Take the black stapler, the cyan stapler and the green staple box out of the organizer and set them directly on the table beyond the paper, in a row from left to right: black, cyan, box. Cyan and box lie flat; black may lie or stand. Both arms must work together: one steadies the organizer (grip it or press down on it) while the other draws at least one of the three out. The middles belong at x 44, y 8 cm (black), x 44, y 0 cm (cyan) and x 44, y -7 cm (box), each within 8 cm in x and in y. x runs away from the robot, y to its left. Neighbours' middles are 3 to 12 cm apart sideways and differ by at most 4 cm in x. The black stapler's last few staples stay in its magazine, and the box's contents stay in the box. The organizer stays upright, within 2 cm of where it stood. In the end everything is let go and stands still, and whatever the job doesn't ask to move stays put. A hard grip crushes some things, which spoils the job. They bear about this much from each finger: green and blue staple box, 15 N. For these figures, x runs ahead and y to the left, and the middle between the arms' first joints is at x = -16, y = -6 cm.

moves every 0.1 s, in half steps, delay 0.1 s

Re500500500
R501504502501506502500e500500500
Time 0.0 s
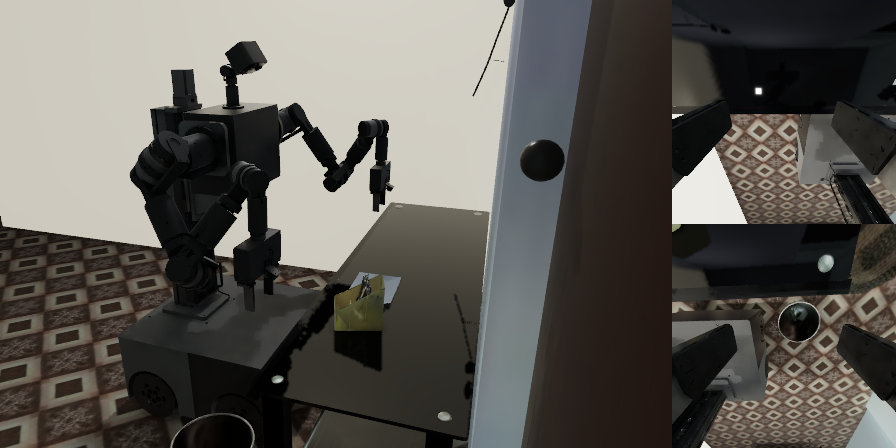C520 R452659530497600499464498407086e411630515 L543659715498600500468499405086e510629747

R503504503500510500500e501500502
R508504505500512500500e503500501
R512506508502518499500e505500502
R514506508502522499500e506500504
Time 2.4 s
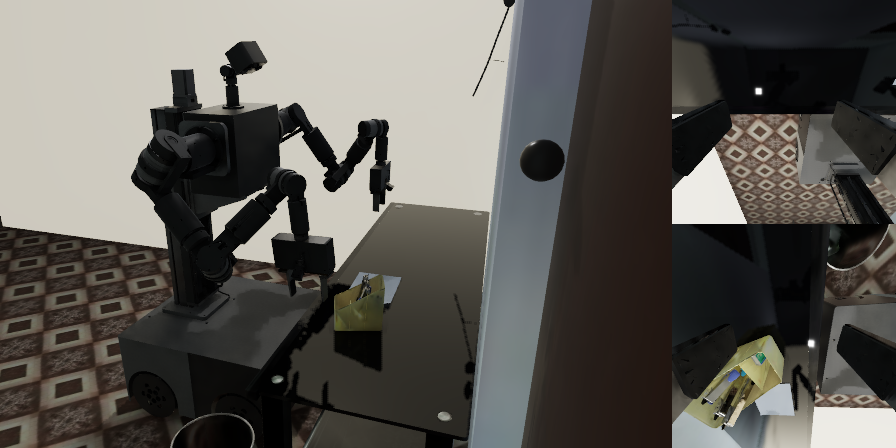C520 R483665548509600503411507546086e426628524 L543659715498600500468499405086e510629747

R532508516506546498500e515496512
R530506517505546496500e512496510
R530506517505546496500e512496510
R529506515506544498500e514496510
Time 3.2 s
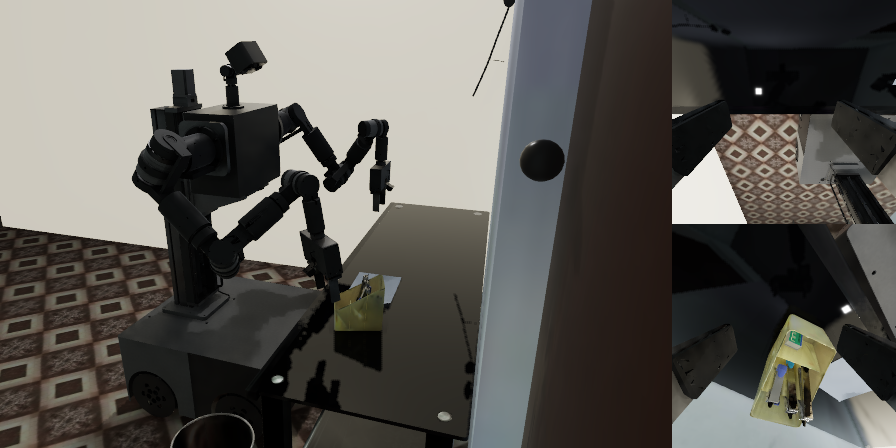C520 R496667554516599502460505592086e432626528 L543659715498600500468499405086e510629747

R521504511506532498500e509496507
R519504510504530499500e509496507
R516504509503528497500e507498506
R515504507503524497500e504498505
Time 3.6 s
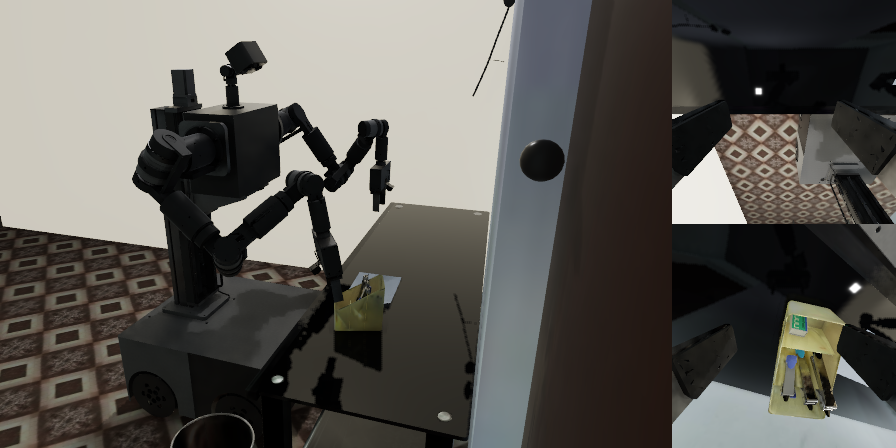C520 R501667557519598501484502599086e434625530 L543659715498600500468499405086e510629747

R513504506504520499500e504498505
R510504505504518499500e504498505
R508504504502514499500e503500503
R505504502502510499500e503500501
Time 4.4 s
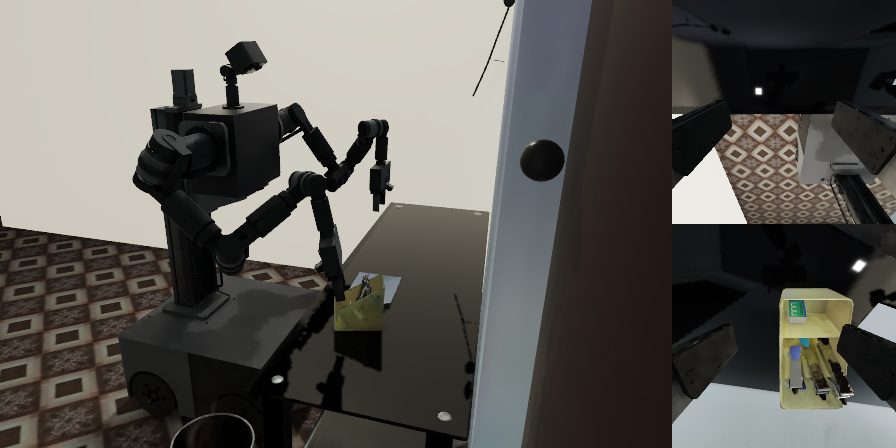C520 R504667558521598501501499600086e436625531 L543659715498600500468499405086e510629747

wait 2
L502502493498502501500e499500498
L504506477496506500500e500502494
L507512455490512497500e498502488
L510516430486518497500e498504484
L511520409482524496500e500504477
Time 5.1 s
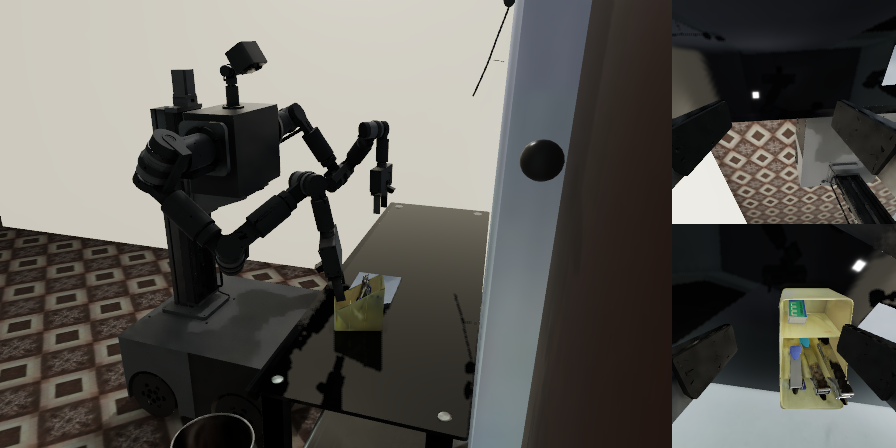C520 R504667558521598501501499600086e436625531 L544660708499600494462495408086e510629745

L509522390479528495500e498504471
L506522378476530494500e496504467
L502522361473534491500e495504463
L499518353472536489500e494504462
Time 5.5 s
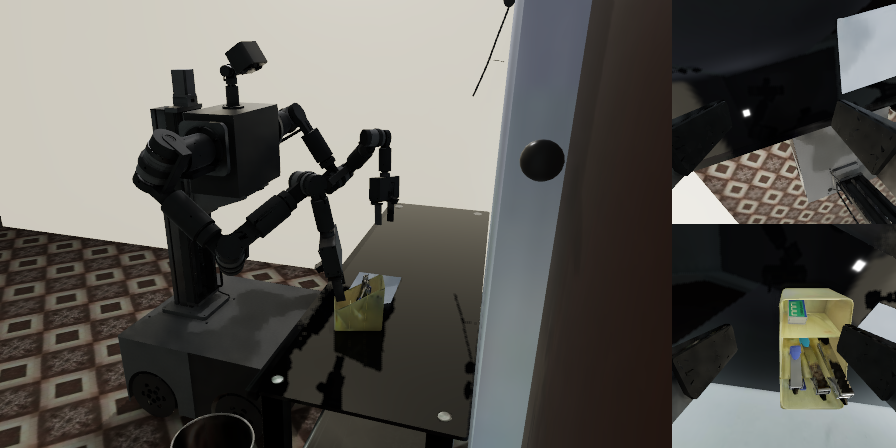C520 R504667558521598501501499600086e436625531 L546665684501597478442482420086e509630739

L491514343470538488500e495502457
L485506339469536486500e493502458
L478500336468536482500e492502454
L473494340467536480500e490502455
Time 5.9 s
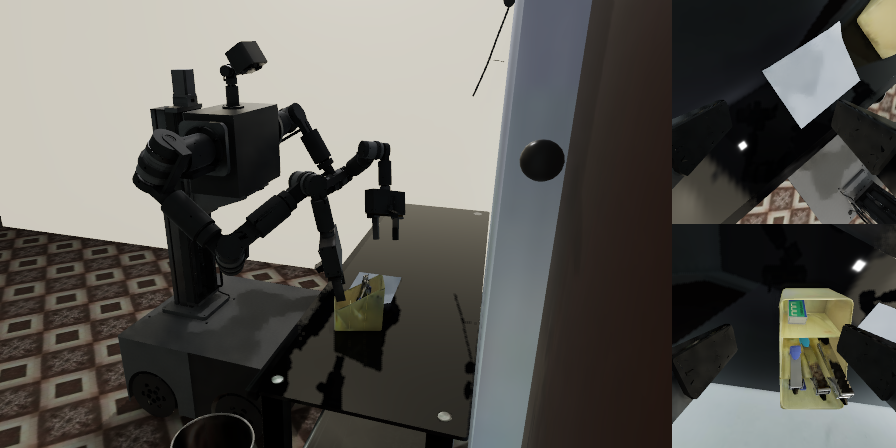C520 R504667558521598501501499600086e436625531 L544668650501590456421474445086e508631730

L466490344467534480500e490500455
L462484350467532480500e489498457
L459476360468530478500e489496457
L458472375471526479500e489496459
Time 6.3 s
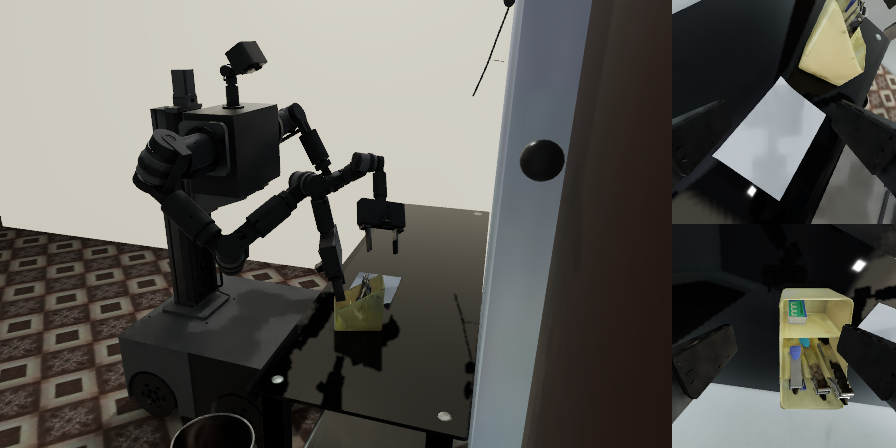C520 R504667558521598501501499600086e436625531 L537664617500576435406478473086e505631721

L456470382473524478500e488494462
L457468396475522479500e489494466
L460470415476518481500e489496470
L466472431479514484500e490498478
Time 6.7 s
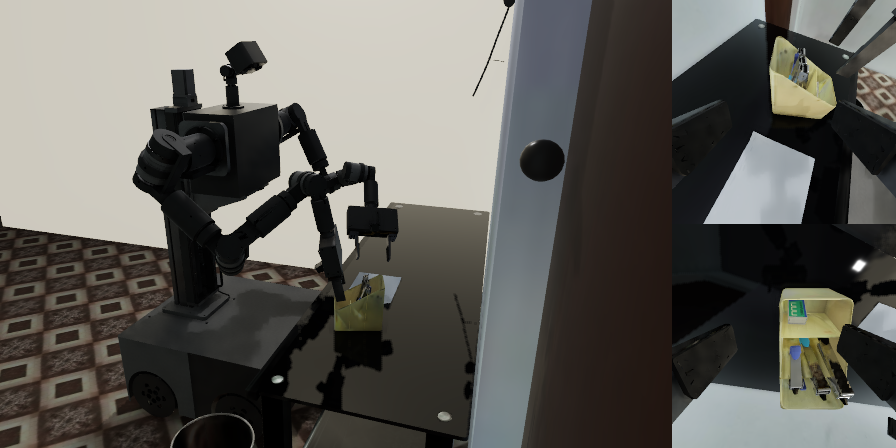C520 R504667558521598501501499600086e436625531 L528658593499562422401490494086e503630713

L471476445484512487500e492496479
L478482459490508489500e494496485
L487490477493504494500e497498491
L495496493e499500498
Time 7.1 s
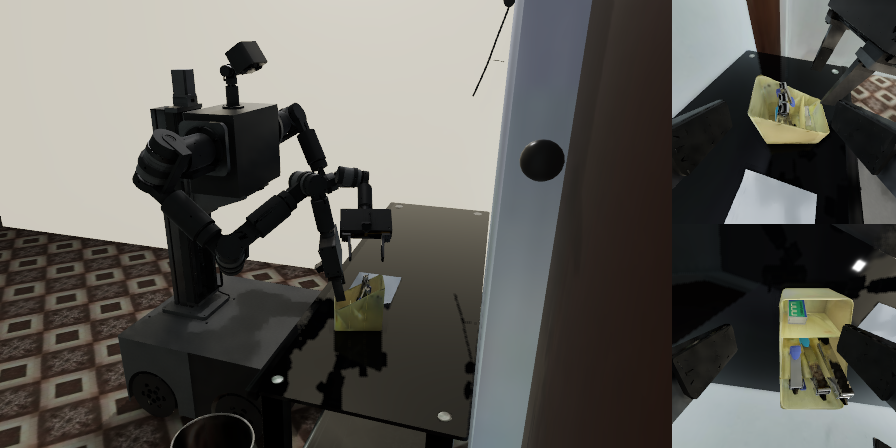C520 R504667558521598501501499600086e436625531 L522654582498554416400499502086e501629710

hold
hold
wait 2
R501512497500500500495 L500510494500500500495
R502522493500500500495 L500518487500500500495
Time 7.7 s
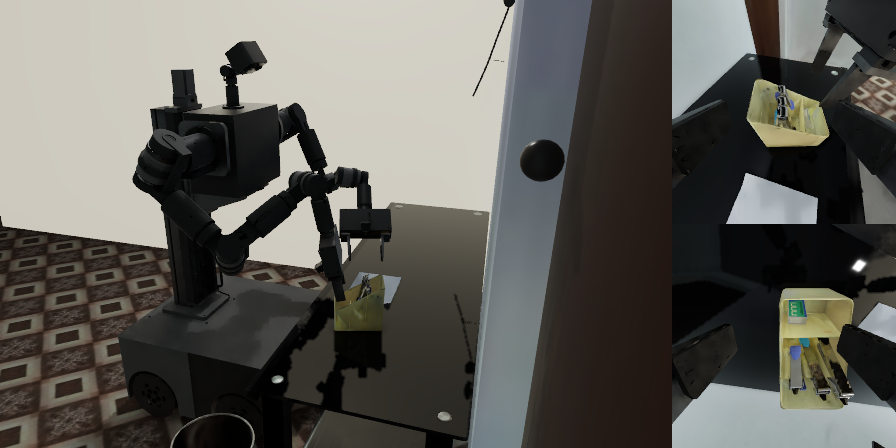C520 R504667558521598501501499600085e435625531 L522654582498553415400500502085e501629709

R500522494500498500492 L499518485500502500492
R500520494500498500492 L497516486500502500492e509488497
R502520493500500500492 L498514488500500500492e510488498
R500516494500500500492 L501512491500500500492
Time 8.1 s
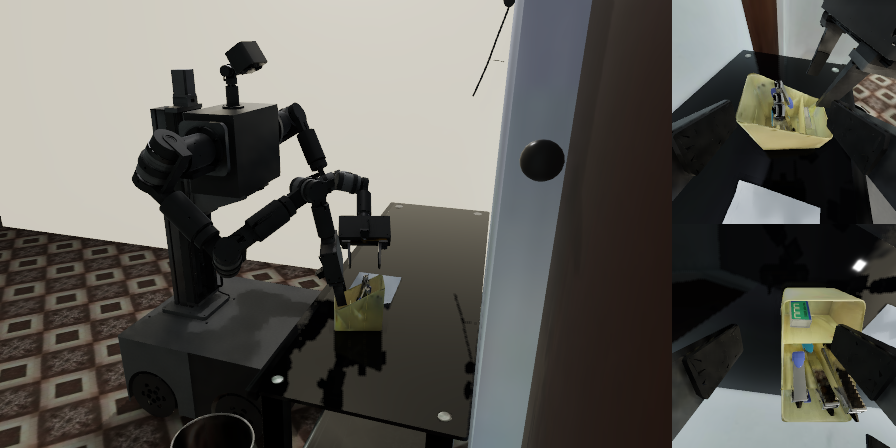C520 R505672557521598501501499600074e434626531 L521659579497553415400499504076e501628708

R501514497500500500492 L499512492500500500492
R502514499500500500492 L499512492500500500492
R502512499500500500492 L499510492500500500492
R502510499500500500492 L499508492500500500492
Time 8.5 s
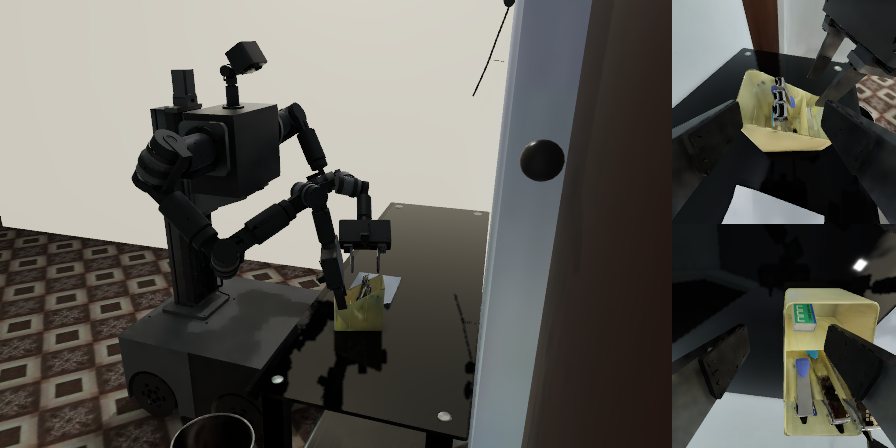C520 R505675557522598501501499600062e433627531 L521661577497553416400499503066e501627707

R502510499500500500492 L500506494500500500492
R503510501500500500492 L500506494500500500492
R503508501500500500492 L500506494500500500492
R502506499500498500492 L500506496500500500492
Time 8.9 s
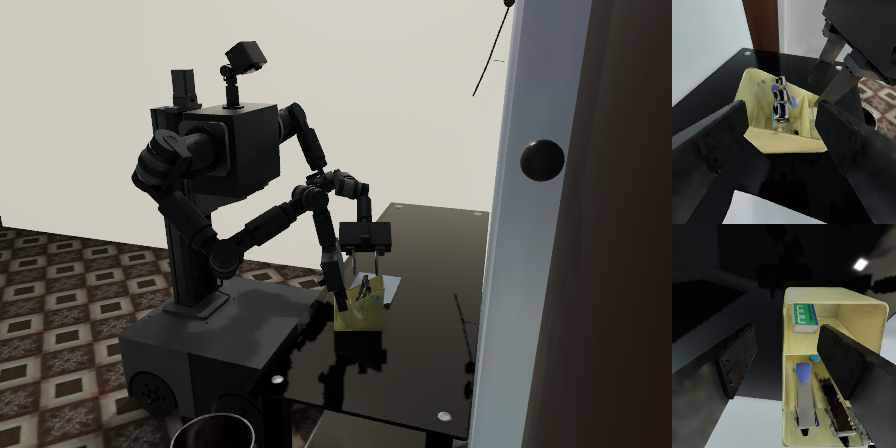C520 R506677557522598501501499600049e432627531 L522662576497553415400500503055e501627705

R502506499500498500492 L500506496500500500492
R500506500500500500492 L499506496500500500492
R500506500500500500492 L499504496500500500492
R500506500500500500492 L499504496500500500492e508492499
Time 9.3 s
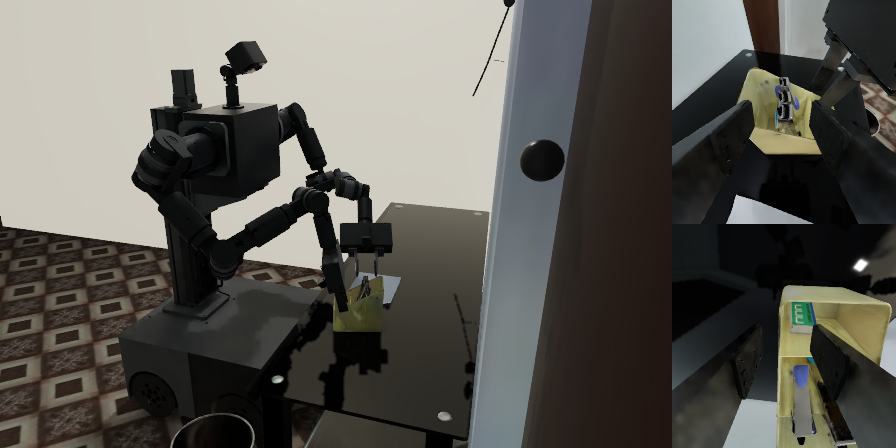C520 R506678557522598501500499600037e432628531 L522662574498553415400500503045e501626704

R502504499500500500492 L499504498500500500492e509492501
R502504499500500500492 L501504497500500500492
R501504502500500500492 L501504497501500502492
R500504500500500500492 L501502497500500500492
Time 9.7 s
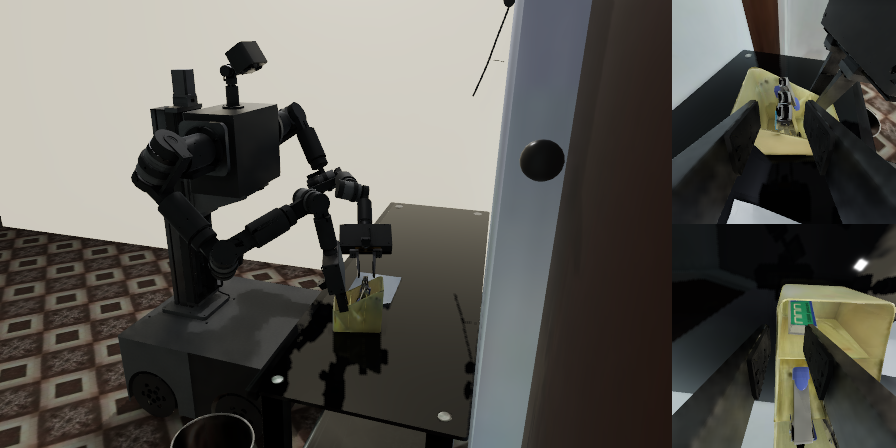C520 R506679557522598501501499600025e432628531 L522663573498552415400500503034e502625704

R500504500500500500492 L499504498500500500495
R502506499500500500494 L499506498
R502506499 L499504496
R500504500 L499504496
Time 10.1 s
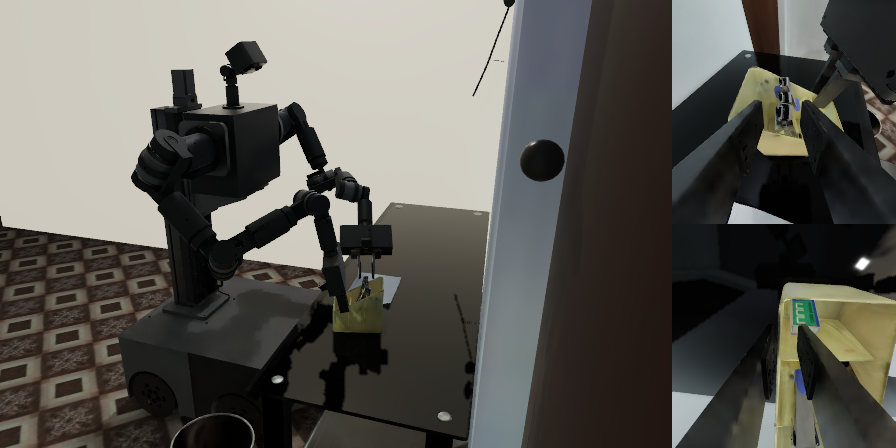C520 R506680556522598501501499600016e432628531 L522663573498552415400501503030e502624703

R501504502 L499506498
R501502502500500500495
R500500500500500500495
R500500500500500500495
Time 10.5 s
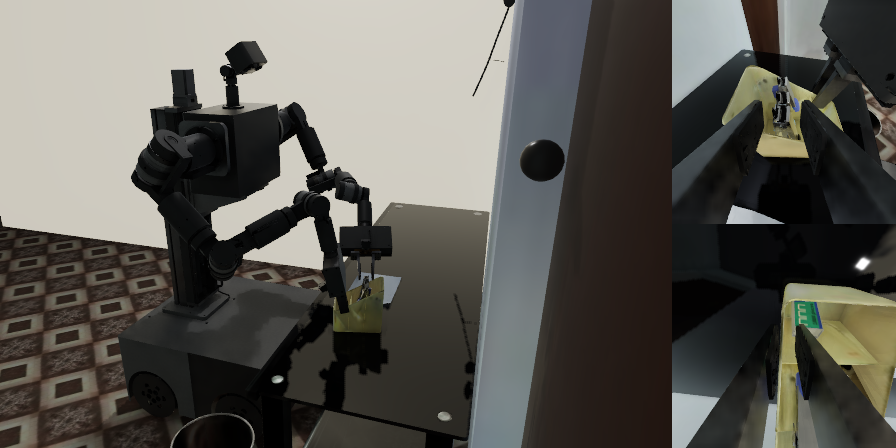C520 R507680556522598500501499600012e431628531 L522664572497552415400500503030e501624703

R500500500500500500495
R500500500500500500495
R500500500500500500495
hold
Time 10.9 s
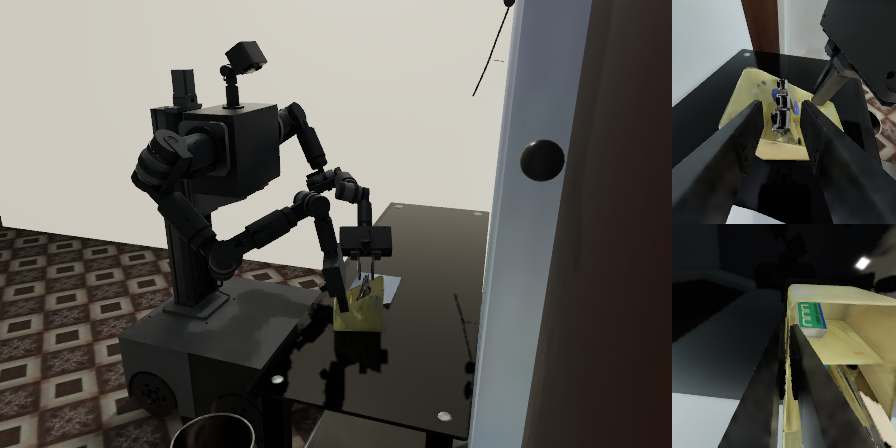C520 R507680556522598501501499600003e432628531 L522664572497552415400500503030e501624703

hold
hold
R500500500498500501506
hold
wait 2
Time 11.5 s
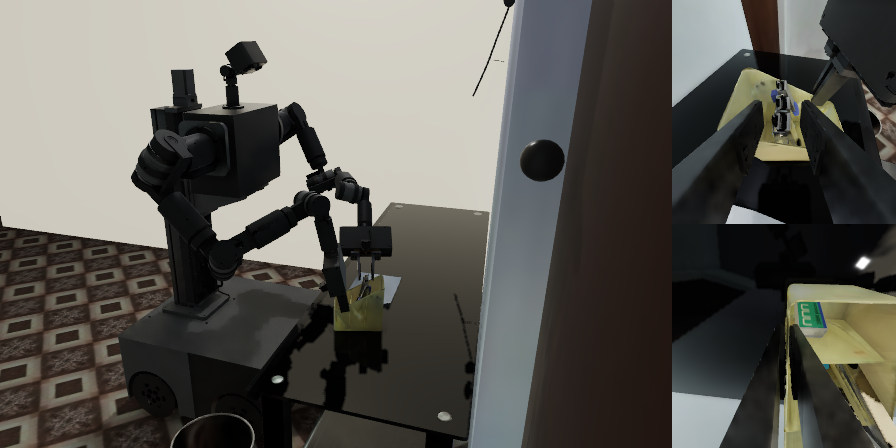C520 R507680556522598500501499600002e432628531 L522664572497552415400500503030e501624703

hold
L500500500500500500494
L500500500500500500494
L500500500500500500488
L500500500500500500488
L500500500500500500489
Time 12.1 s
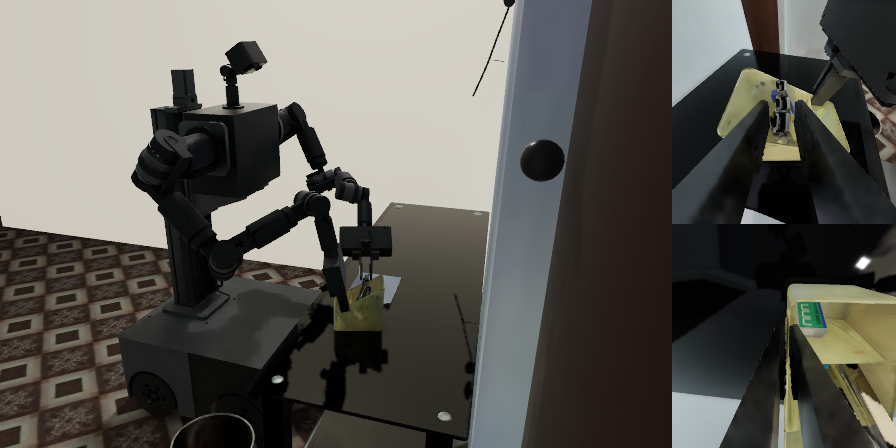C520 R507680556522598500501499600002e432628531 L522664572497552415400500503020e501624703

L500500500500500500494
L500500500500500500490
L500500500500500500494
L500500500500500500494
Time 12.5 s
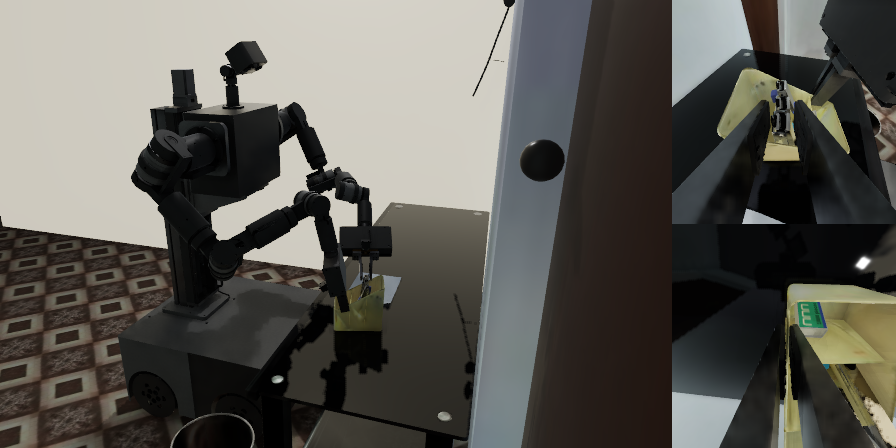C520 R507680556522598500501499600002e432628531 L522664572497552415400500503019e501624703

L500486500500500500494
L501472502500500500504
L501448502
L500430500
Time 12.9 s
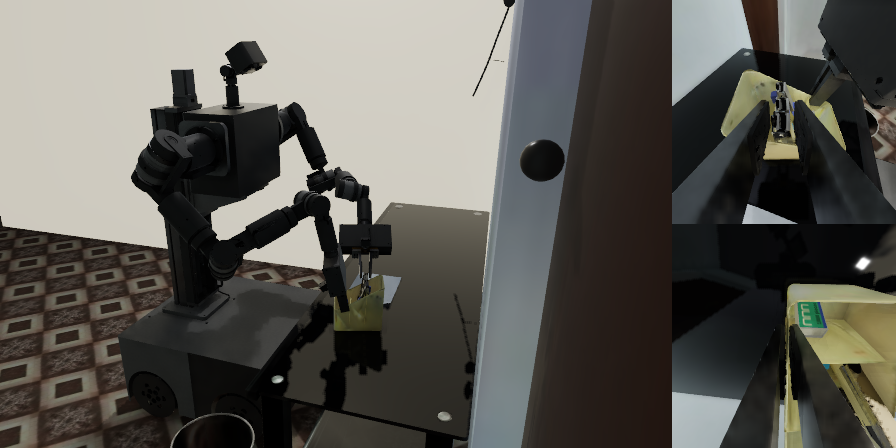C520 R507680556522598500501499600002e432628531 L521662573497553415400499503019e502624703

L500412500
L501404502
L502402523
L503408544
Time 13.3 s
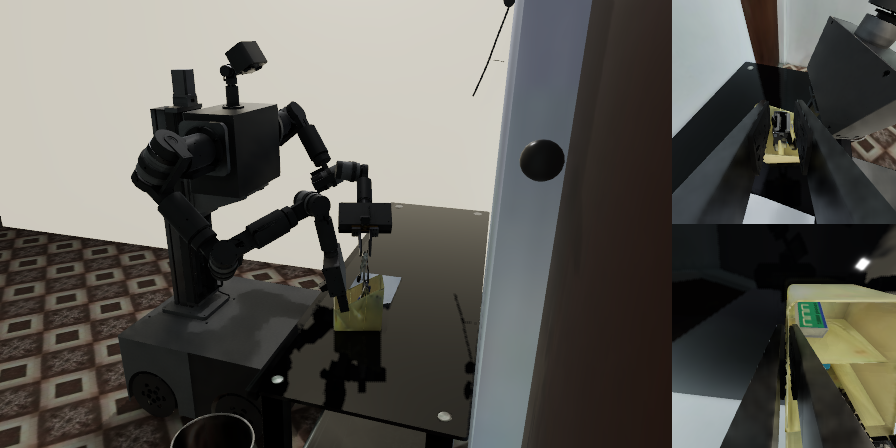C520 R507680556522598500501499600002e432628531 L521643574497553415400499503018e506619704

L507410559
L505412566
L504452539
L503488509
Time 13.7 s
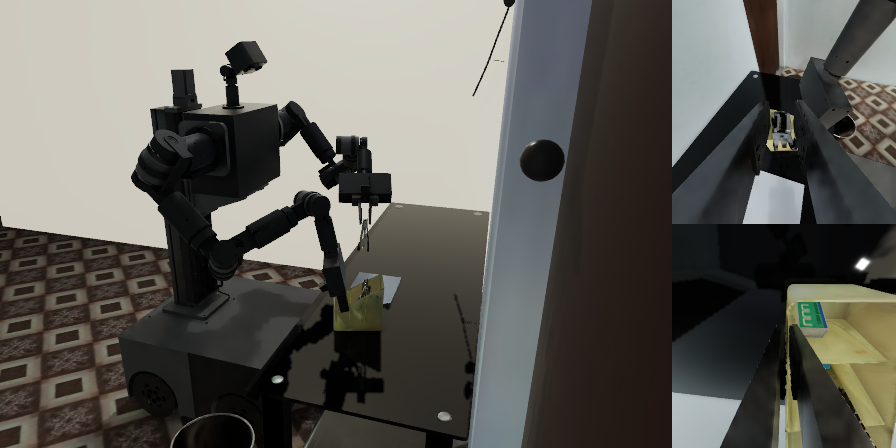C520 R507680556522598500501499600002e432628531 L522625585497553415400500503018e512616710

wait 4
L500502500e500502500
L505508502502502495500e498502501
L510516505504504488500e498502501
L515526505505506483500e499504503
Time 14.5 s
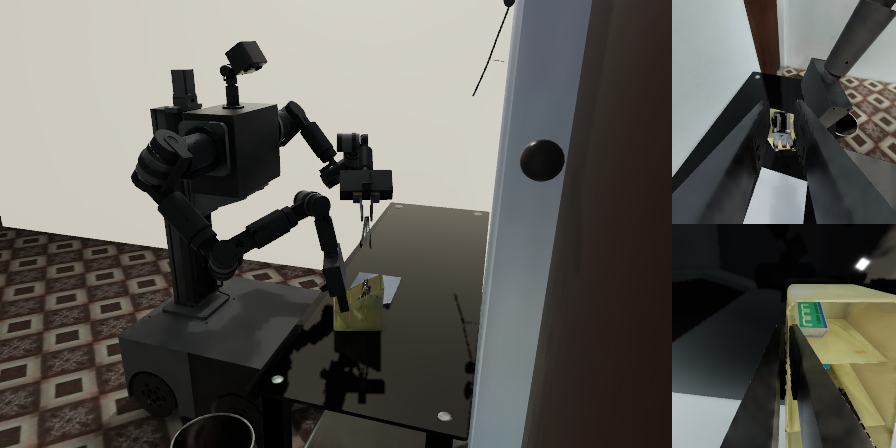C520 R507680556522598500501499600002e432628531 L523625586498554416400503504018e513615710

L522534509507508478500e497506503
L526542514511508472500e496506501
L529548515512510470500e496506501
L532552516514514467500e496508501
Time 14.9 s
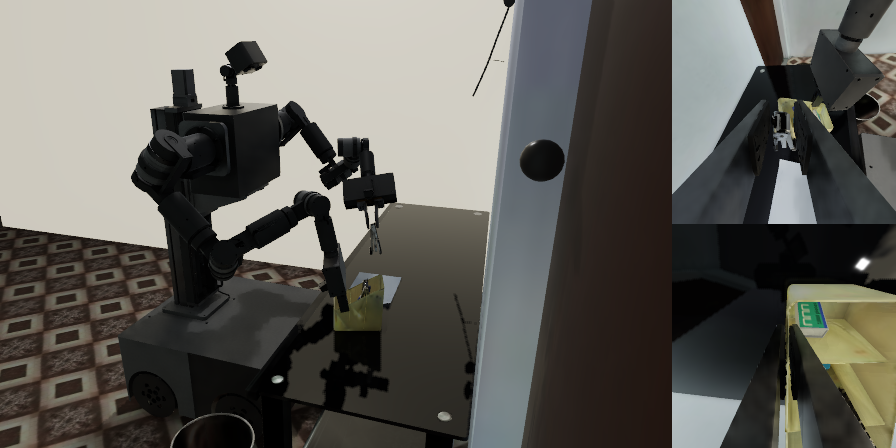C520 R507680556522598500501499600002e432628531 L527632588503559419403520511018e512617711

L535556521517516464500e496508501
L537560525520518461500e496508501
L539564530522520460500e494510502
L540566534523522459500e494510502
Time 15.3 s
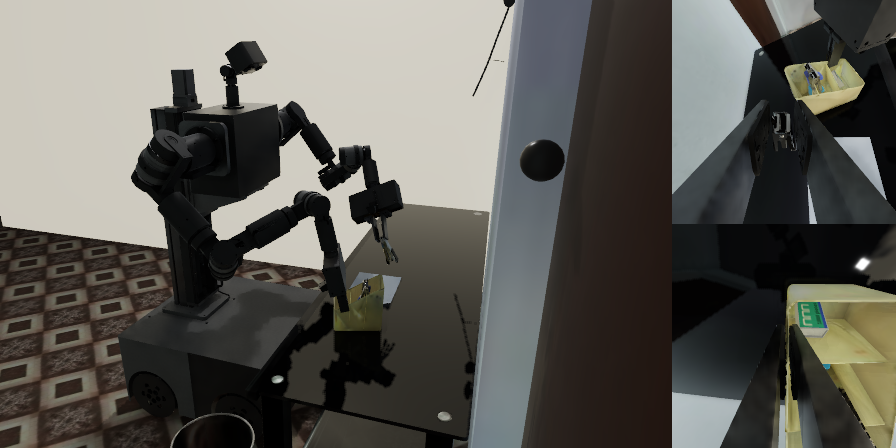C520 R507680556522598500501499600002e432628531 L535645593511567426415544528018e512618711

L538564535525524459500e494510502
L540566539528526460500e494510502
L539566543530526461500e494510502
L537562544530528461500e492510503
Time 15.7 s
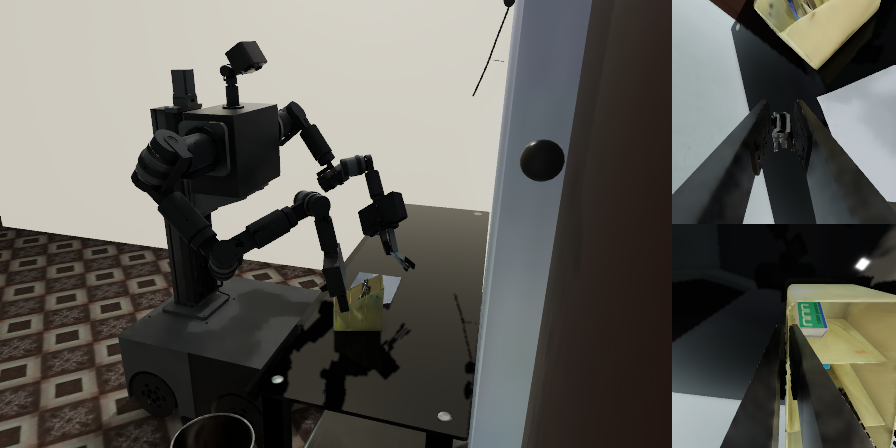C520 R507680556522598500501499600002e432628531 L544659601520576438439560553018e510620712

L536562546533532462500e493512505
L536560551534532464500e492510503
L534556551534532466500e493512505
L531554550535532468500e494510502
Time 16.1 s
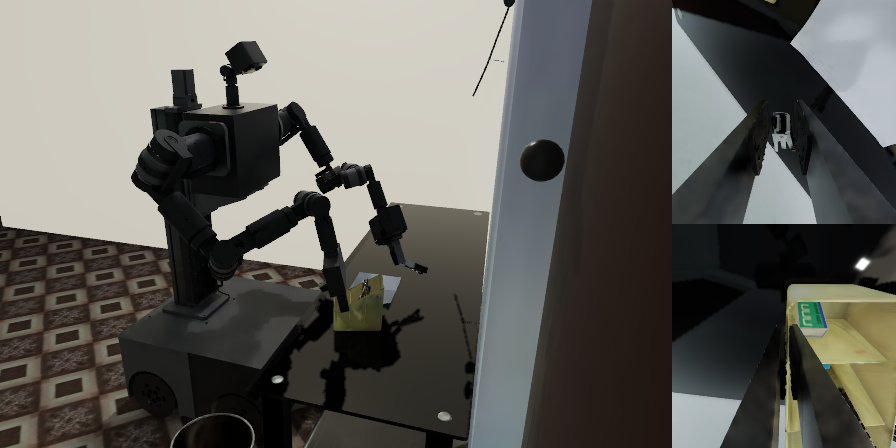C520 R507680556522598500501499600002e432628531 L552672611530582452472556578018e509623712

L531550550534532470500e494510502
L529544549535532474500e494510502
L526540548534530477500e494508500
L523536545531528480500e495508504
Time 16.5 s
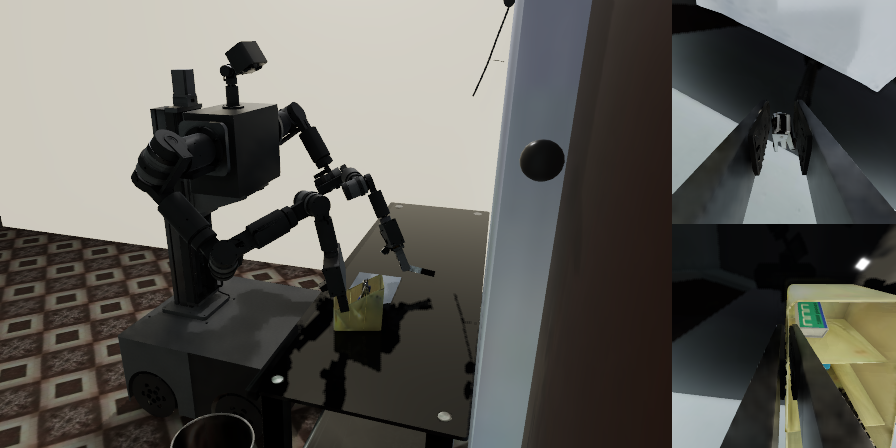C520 R507680556522598500501499600002e432628531 L559683622538586466504536593018e508625713

L520532542530528483500e495508504
L518526536526524484500e494508502
L514522533523520487500e496506501
L513518529522518490500e496504501
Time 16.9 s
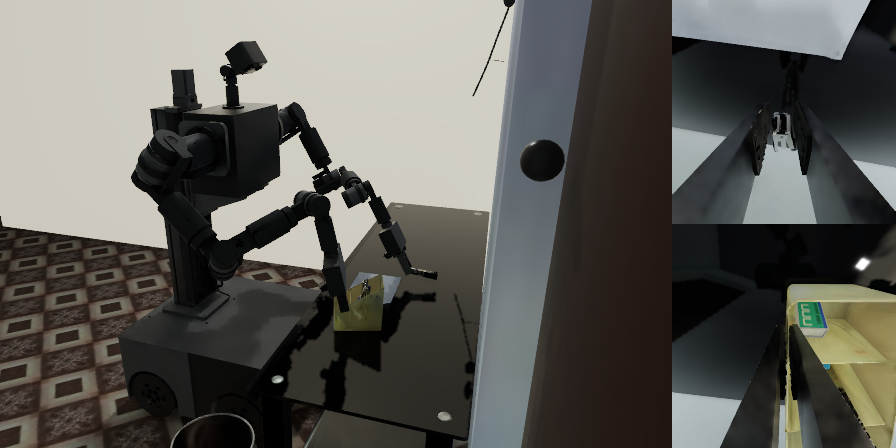C520 R507680556522598500501499600002e432628531 L562689630544587475526514596018e507626713

L510514522516514492500e498504501
L506510517511510494500e499504503
L503506509508506497500e498502501
L501502504e499500498
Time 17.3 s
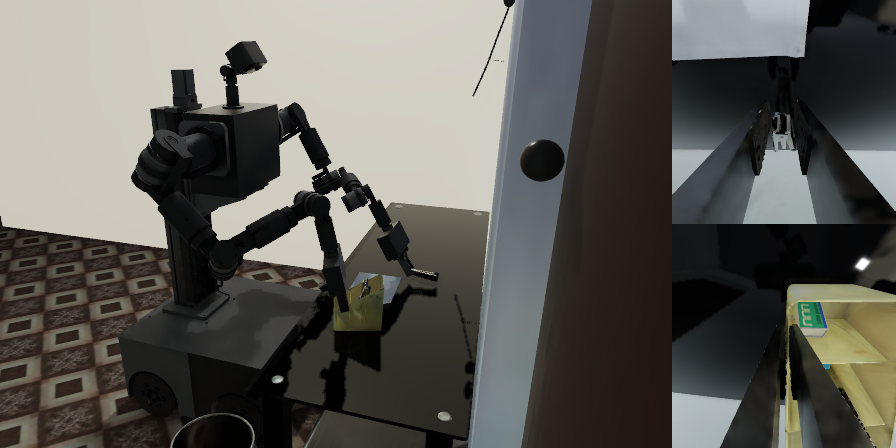C520 R507680556522598500501499600002e432628531 L564692635546587481535502594018e506627713

hold
hold
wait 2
L500512500
L500524500
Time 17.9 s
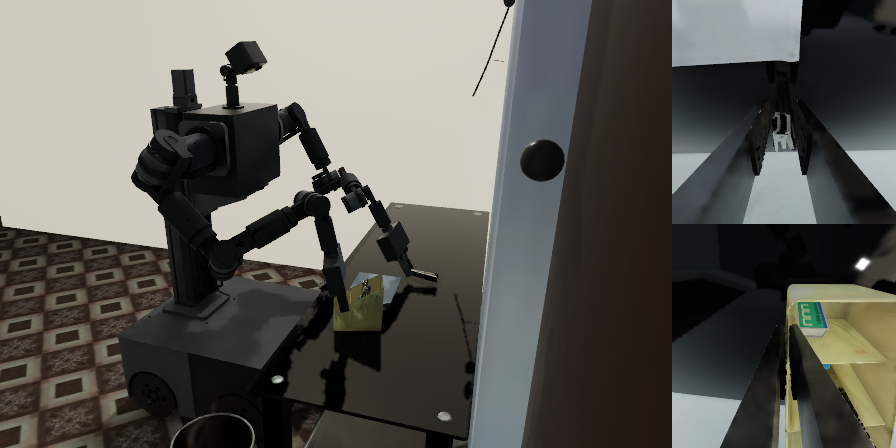C520 R507680556522598500501499600002e432628531 L564692636546587482536500593018e506627713

L500520500
L500508500500500500516e483514495
L500502500500500500516e486512497
L497502499500500500505
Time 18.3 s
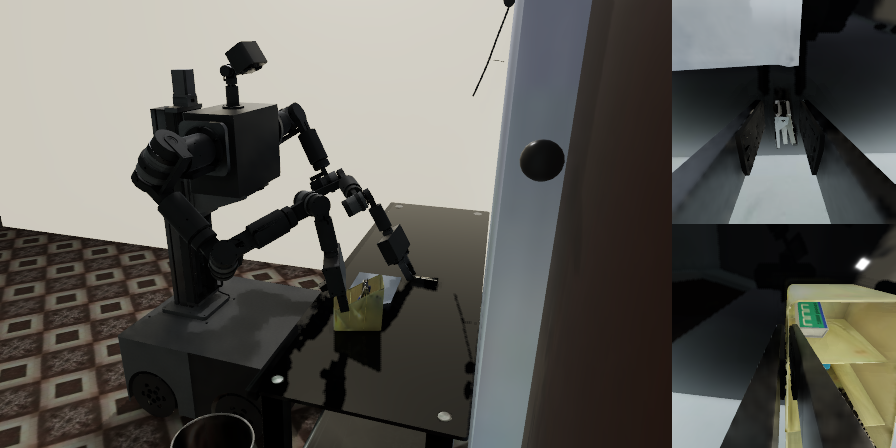C520 R507680556522598500501499600002e432628531 L565695635547587482536500593031e504628713

hold
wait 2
L489470504
L477440508
L474420512
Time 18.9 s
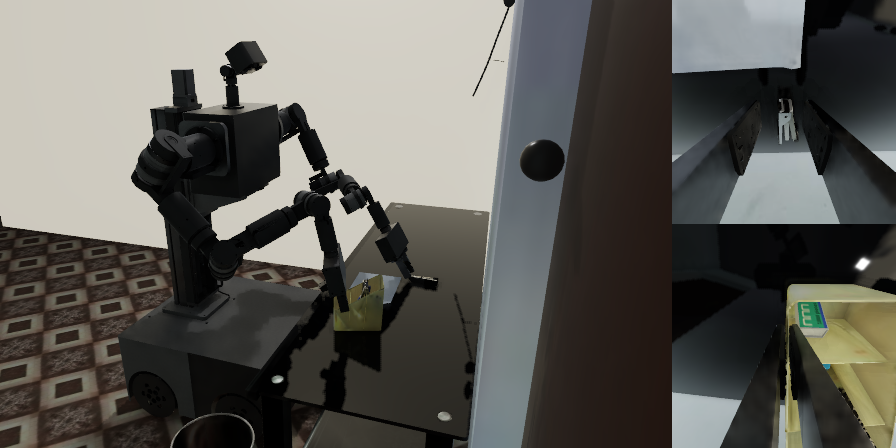C520 R507680556522598500501499600002e432628531 L563691636546587482536500593034e504629713

L473408512
L483446506e495504498
L496486501e490506495
hold
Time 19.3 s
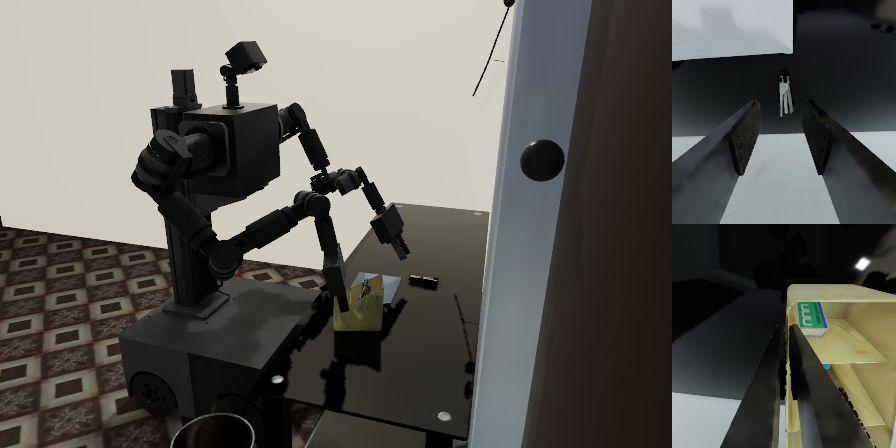C520 R507680556522598500501499600002e432628531 L559677637547586482536500593034e504629714

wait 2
L499500496498500501500e500500500
L497500491494496502500e500500500
L492502484489492506500e499500498
L487504475484488508500e497500499
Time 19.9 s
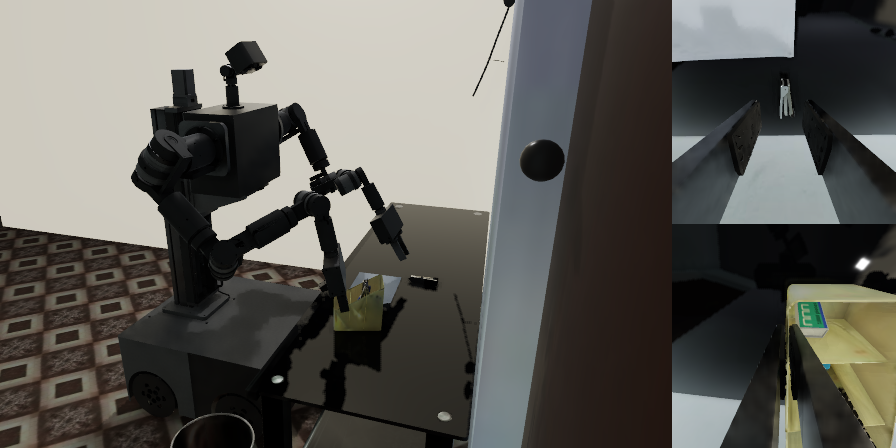C520 R507680556522598500501499600002e432628531 L559677637547587481535502594034e504629714

L481504466479484512500e497500497
L477504461476480515500e499500496
L474502454473476519500e498500494
L471500449470474522500e498500494
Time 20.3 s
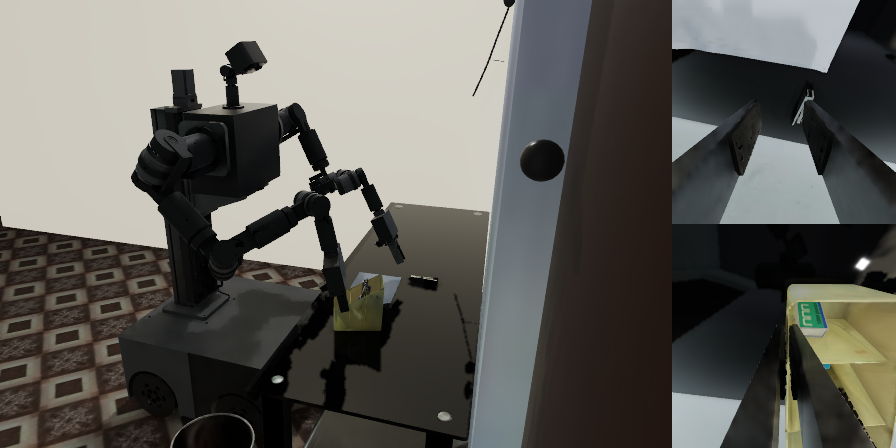C520 R507680556522598500501499600002e432628531 L554678629541587472519522596034e503629713

L467496444467472525500e496500495
L464496443466470530500e496500495
L463492441465468532500e496500495
L463488439466466534500e496500495
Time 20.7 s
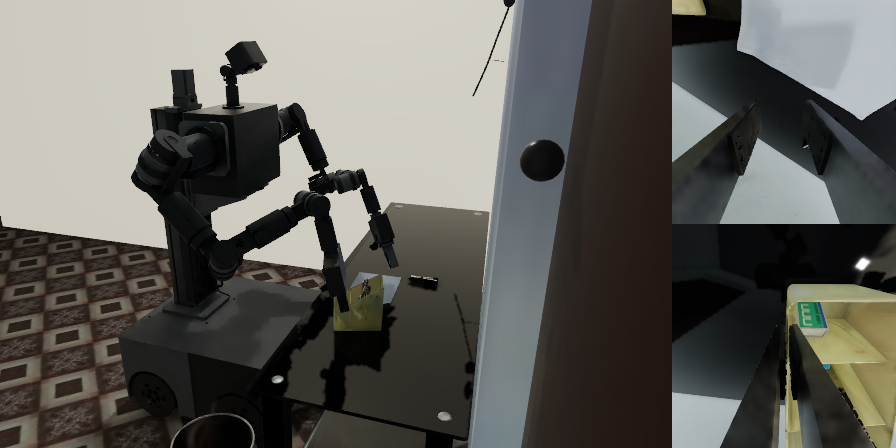C520 R507680556522598500501499600002e432628531 L547678617531586458491546588034e503629712

L458484439465466538500e496500495
L458480439464464541500e496500495
L461478440467464542500e496500495
L461476442469466543500e497498491
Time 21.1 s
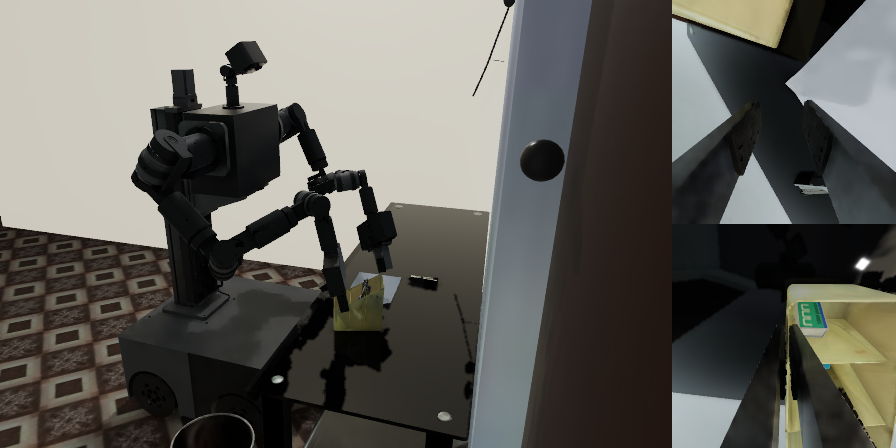C520 R507680556522598500501499600002e432628531 L538674604520580443453559566034e502629710

L462472444471466547500e497498492
L464468447471468547500e497498492
L467466452474470546500e495500493
L470466454477472547500e497498491
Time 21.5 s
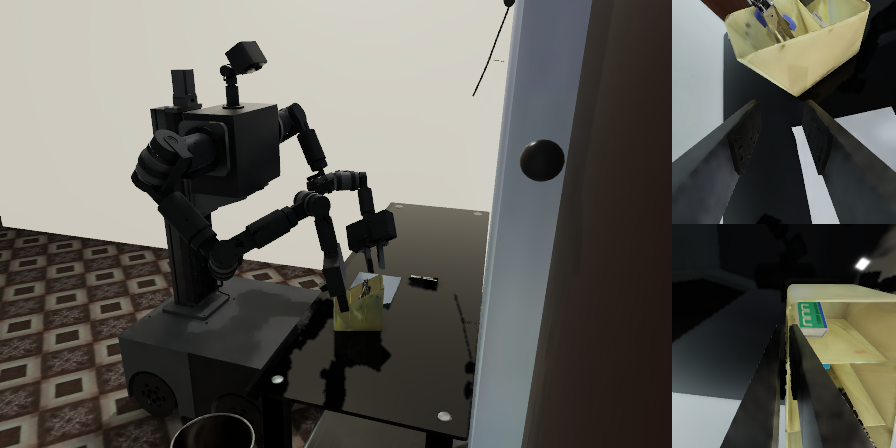C520 R507680556522598500501499600002e432628531 L530668592509571430420548538034e501629709

L473464457478474544500e497498492
L476466464481476541500e496500495
L480470469482478539500e497500497
L483472472485482533500e499500496
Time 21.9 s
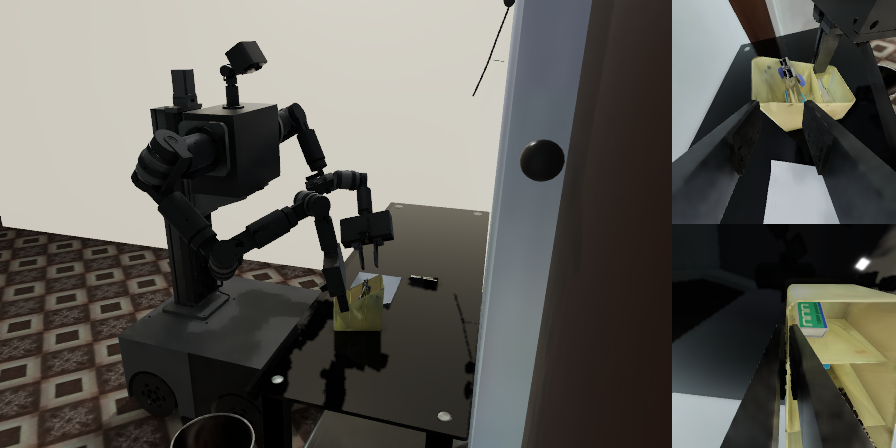C520 R507680556522598500501499600002e432628531 L525661584502562422405525517034e500629708

L487476477489486528500e499498496
L489480483491488522500e499498496
L493484488494492517500e499500498
L497490492495496510500e499500498
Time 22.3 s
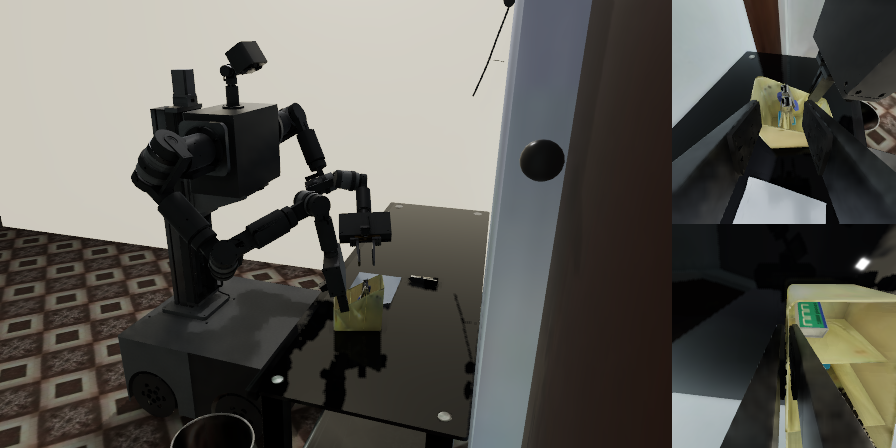C520 R507680556522598500501499600002e432628531 L522656579499554416400503503034e500629707

L499496496e500500500
hold
hold
hold
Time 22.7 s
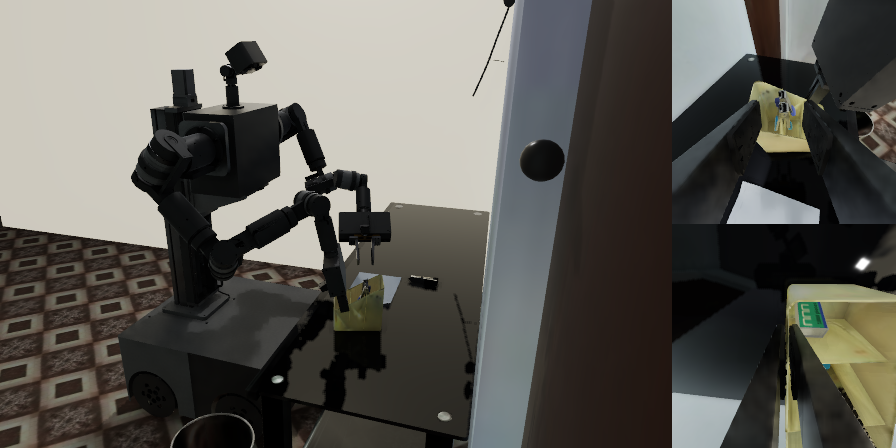C520 R507680556522598500501499600002e432628531 L521655578498553415400500502034e500629707

hold
L500508494
L499518485500496500500
L499520481
L499520479e505488490
L499520481500498500500e507486489
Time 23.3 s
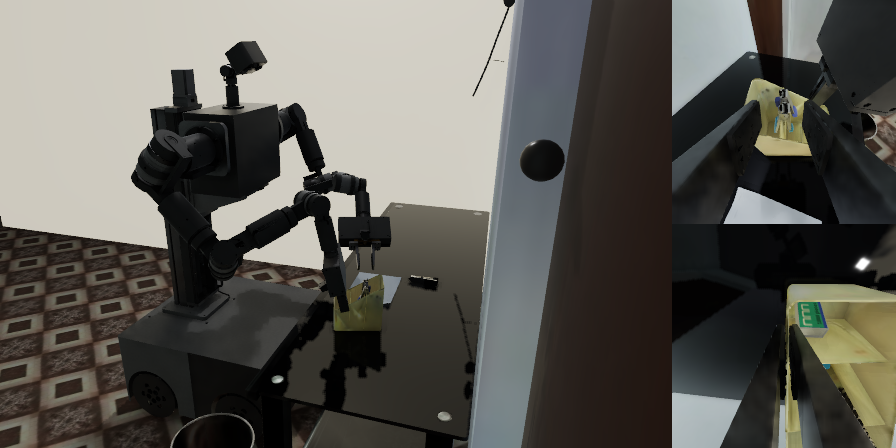C520 R507680556522598500501499600002e432628531 L521659575500553415400499500034e499628705

L501514485
L501516485
L499518481
L499518479
